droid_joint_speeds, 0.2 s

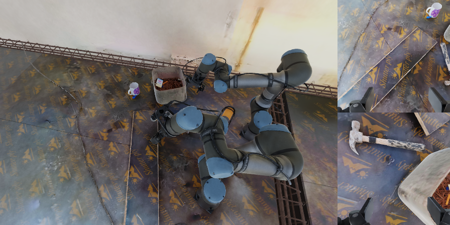R joints -61 -87 -109 -60 88 -72, 521 -174 258, 24 12 -96, 95 17 26, 88. L joints -45 -53 -100 -96 72 42, 352 346 496, 49 1 -87, -1 -100 -2, 88. Camera 52 618 1235, 38 -43 -82, -75 -66 0

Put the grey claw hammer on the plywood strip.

[0.14, -0.37, 0.04, 0.19, 0.08, -0.99, 0.00, 0.00, 0.00, 0.00, 0.00, 0.00, 0.00, 0.00]
